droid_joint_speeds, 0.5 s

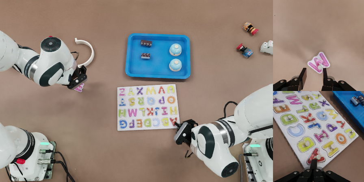R joints 74 14 12 -156 -113 139 133, 107 -140 22, 59 35 -73, 77 -53 37, 0. L joints -45 3 15 -163 4 167 109, 317 353 46, 1 2 -100, -61 79 1, 36. Camera -110 23 1043, 35 3 -93, 1 -100 -3

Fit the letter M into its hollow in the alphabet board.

[0.00, 0.00, 0.00, 0.00, 0.00, 0.00, 0.00, 1.00, 0.02, 0.09, -0.04, 0.01, -0.12, 0.08, 0.10, 0.60]
